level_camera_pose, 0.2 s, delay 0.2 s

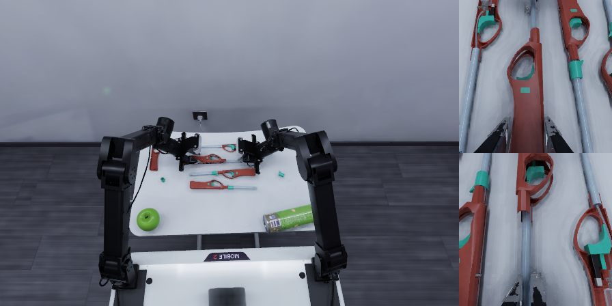R 43 983 528, -71 70 -2, -3 0 100, 8. L -136 962 529, 71 71 1, 2 0 -100, 29. Camera 996, -1 87 50, 100 1 0
R511746382429570498497500600008 L466740382571571501502500400029

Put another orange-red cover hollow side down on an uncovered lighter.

R511746382429570498497500600002 L466743383570571501502500400016
